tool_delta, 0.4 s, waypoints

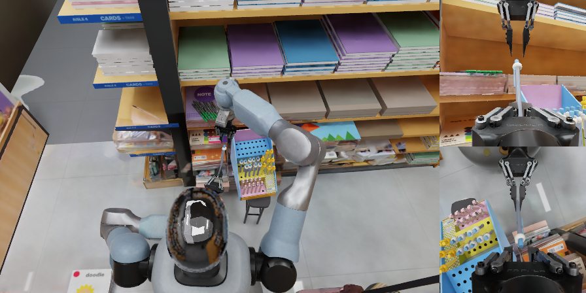R 29 981 674, -1 100 -4, -96 0 29, 25. L 9 1084 605, 28 -13 95, 96 0 -29, 9. Camera 1286, 0 83 55, 100 0 0

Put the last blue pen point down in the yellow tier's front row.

R498502516504499497501 L499500500500500500491
